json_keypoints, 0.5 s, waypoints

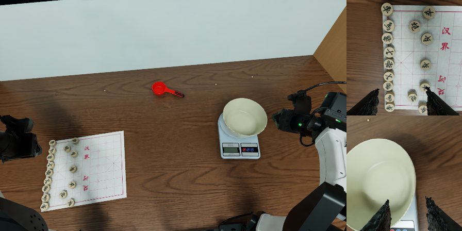R 338 -399 178, 67 12 -74, -13 -95 -27, 32. L 302 421 192, 21 4 -98, 5 -100 -3, 37. Camera 23 -15 813, 50 -3 -87, -10 -99 -2
{"right": {"points": [258.0, -413.2, 265.8, 341.4, -374.0, 184.6, 334.7, -423.7, 170.4]}, "left": {"points": [276.5, 416.0, 309.1, 303.5, 392.6, 191.0, 300.4, 449.2, 192.8]}}

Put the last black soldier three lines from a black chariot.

{"right": {"points": [258.9, -412.1, 267.2, 341.9, -373.4, 185.4, 334.9, -423.4, 171.4]}, "left": {"points": [281.0, 414.1, 342.0, 311.3, 388.2, 225.3, 308.0, 444.6, 225.6]}}
